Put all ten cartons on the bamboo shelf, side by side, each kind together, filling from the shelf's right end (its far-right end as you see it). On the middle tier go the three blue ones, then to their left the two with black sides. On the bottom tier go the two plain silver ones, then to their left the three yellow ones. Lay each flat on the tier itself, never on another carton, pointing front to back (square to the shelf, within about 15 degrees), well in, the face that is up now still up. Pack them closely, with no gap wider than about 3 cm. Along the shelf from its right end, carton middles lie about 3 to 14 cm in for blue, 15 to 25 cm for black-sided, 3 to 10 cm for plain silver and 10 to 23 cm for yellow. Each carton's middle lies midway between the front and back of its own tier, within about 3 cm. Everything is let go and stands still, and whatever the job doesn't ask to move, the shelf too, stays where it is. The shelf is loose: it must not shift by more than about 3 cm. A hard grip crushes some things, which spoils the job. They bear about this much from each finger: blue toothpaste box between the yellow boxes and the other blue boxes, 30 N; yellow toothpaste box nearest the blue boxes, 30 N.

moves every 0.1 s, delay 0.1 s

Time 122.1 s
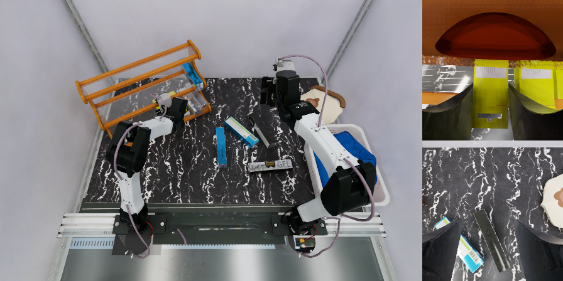C559 R554669405498544590600501502067 L441725412456558569585500553043

L502497500
L502496500
L502496500
L502496500
L501485499500502500500
L501474497
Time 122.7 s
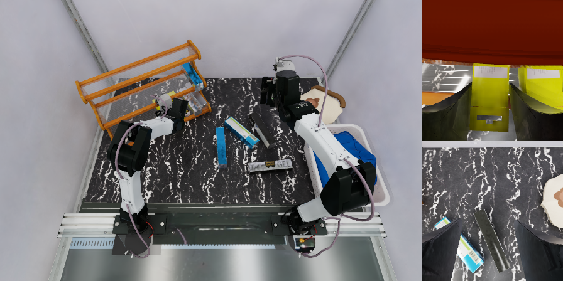C559 R554669405498544590600501502067 L442726412456559568584500554044

L501466495
L502459493502501500500
L507454484503500499500
L511455475504500500500
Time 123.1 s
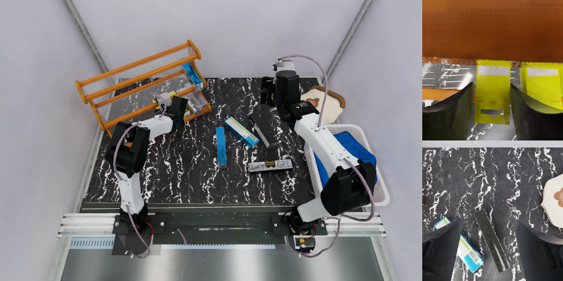C559 R554669405498544590600501502067 L441722411456560567584502554044

L527463461505503501500
L538472450507506504500
L550482444509509505500
L556486446511511505500
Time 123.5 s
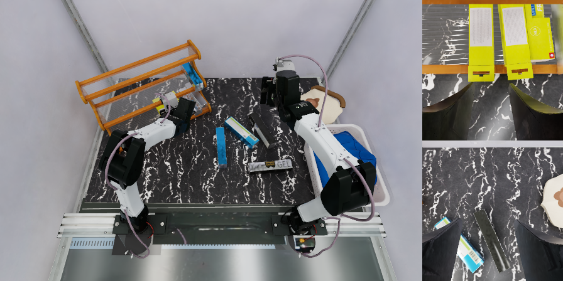C559 R554669405498544590600501502067 L453713401462557573588499547044

L556487450513512504515
L554487453515511503515
L552489453515511503516
L552491454515511503506
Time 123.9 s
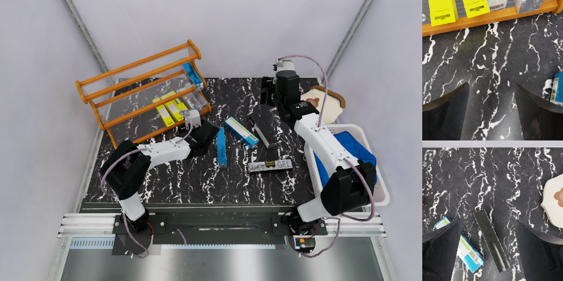C559 R554669405498544590600501502067 L475714384474550583596501529059

L555483456516511501500
L558478459516510500500
L551483465514509499500
L545488471512507499500
